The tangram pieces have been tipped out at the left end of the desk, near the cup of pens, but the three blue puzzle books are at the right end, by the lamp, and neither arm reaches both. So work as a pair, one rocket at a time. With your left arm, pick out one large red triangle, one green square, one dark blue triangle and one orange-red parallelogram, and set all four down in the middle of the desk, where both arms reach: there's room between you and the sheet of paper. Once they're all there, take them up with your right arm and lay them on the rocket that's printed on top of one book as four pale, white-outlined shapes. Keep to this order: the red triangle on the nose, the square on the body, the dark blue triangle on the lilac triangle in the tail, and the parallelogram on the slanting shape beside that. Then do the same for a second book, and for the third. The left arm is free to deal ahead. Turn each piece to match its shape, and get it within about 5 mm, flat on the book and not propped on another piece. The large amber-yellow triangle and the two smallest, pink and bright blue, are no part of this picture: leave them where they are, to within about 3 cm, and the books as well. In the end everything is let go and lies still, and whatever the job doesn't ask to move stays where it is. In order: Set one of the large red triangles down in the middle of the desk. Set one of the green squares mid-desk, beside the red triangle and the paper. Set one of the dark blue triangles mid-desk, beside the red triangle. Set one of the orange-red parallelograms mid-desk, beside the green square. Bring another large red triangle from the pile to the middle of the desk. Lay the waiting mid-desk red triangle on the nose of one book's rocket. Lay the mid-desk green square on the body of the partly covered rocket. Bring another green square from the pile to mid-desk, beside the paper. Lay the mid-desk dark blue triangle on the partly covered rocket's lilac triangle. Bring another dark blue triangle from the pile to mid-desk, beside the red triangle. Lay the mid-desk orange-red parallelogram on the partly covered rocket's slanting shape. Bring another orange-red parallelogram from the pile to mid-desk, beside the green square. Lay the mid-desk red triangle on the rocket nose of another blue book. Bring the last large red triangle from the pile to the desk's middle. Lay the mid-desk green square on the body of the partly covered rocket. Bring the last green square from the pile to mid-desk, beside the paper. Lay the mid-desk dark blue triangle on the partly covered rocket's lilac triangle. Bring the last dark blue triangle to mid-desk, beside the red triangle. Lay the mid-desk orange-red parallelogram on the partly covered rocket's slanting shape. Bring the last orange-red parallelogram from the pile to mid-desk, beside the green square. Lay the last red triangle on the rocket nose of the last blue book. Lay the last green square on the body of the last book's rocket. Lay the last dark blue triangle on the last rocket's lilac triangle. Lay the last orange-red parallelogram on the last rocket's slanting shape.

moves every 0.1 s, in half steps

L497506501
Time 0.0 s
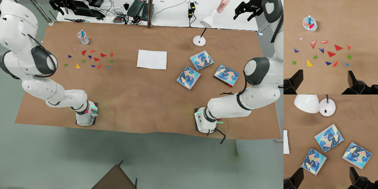C572 R659667425495600501600505492087e644629312 L375674444506600507600494498088e373627322

L497512501
L489542506500504500500
L479568508499506502500
L469602510499508502463
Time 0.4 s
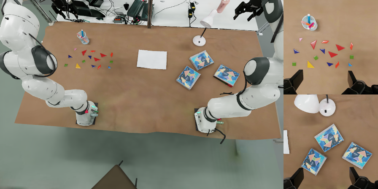C572 R659667425495600501600505492087e644629312 L372684446506600506600495495086e373628322

L466618513499510502463
L463628514499510502467
L462630516498510504476
L463626514498510504485
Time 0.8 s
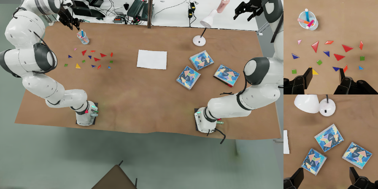C572 R659667425495600501600505492087e644629312 L365711448504600503599496487054e371629326

L463626514499510502494
L460626515499512502500
L462628516499512502500
L464628516498510504500
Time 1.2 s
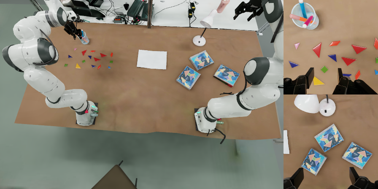C572 R659667425495600501600505492087e644629312 L357739451504600501598497479051e369633336

L462626516498510504500
L462626516498510504500
L462626516501510503500
L462624516501510503500
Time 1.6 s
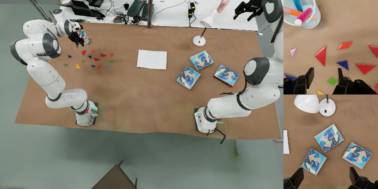C572 R659667425495600501600505492087e644629312 L350766453502600500596498472051e365641350

L462620516499510502500
L471596515498510504500
L477576516499508502500
L488538508
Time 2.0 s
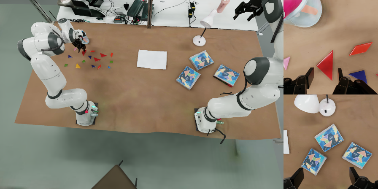C572 R659667425495600501600505492087e644629312 L344786455500600499594499467051e362650360

L489516504
L497500503
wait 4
L499508502
L499516502
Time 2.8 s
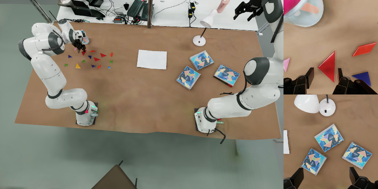C572 R659667425495600501600505492087e644629312 L344787456500600499594499466051e361651361

L498524504
L498524504
L497518503
L497514501
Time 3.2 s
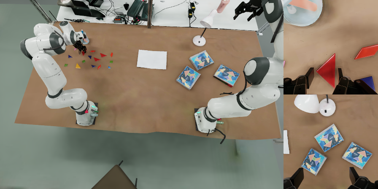C572 R659667425495600501600505492087e644629312 L344792456501600499594499466051e361654363

L497508501
L499506502
L499504502
L499504502
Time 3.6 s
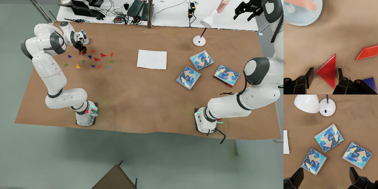C572 R659667425495600501600505492087e644629312 L343793456501600499594499466051e361654364

L499504502
L499504502
L499504502
L499504502
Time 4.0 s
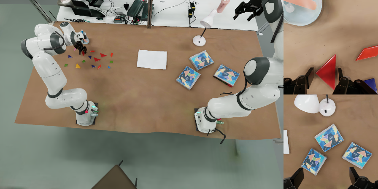C572 R659667425495600501600505492087e644629312 L344794456501600499594499466051e361655364

hold
L499502502
hold
L497504501
L498502499
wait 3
L500502500
hold
L500504500
L500504500
L500506500
L500506500
L500506500
L500506500
L500506500
L500506500
L500506500
L500506500
L500506500
L500506500
L500502500
L500498500
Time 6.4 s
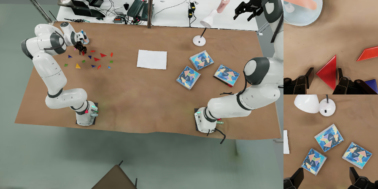C572 R659667425495600501600505492087e644629312 L343794456501600499594499466051e361655365

L500498500499500502460
L500498500499500502460
L500500500500500500460
L498502499500500500460
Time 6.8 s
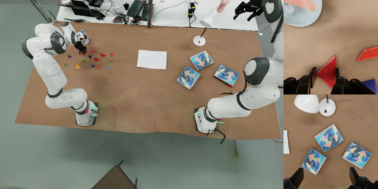C572 R659667425495600501600505492087e644629312 L343794456500600499594500466040e361655364

L498502499500500500460
L501502498500500500460
hold
L501490498
L501480498
L505460498
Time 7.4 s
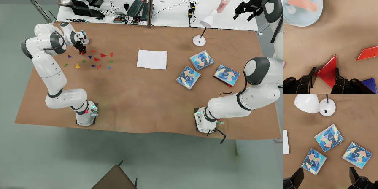C572 R659667425495600501600505492087e644629312 L343793456500600499594500466040e361654364

L511446494
L539450483500506500490
L564460472500510500490
L598480459500516500490
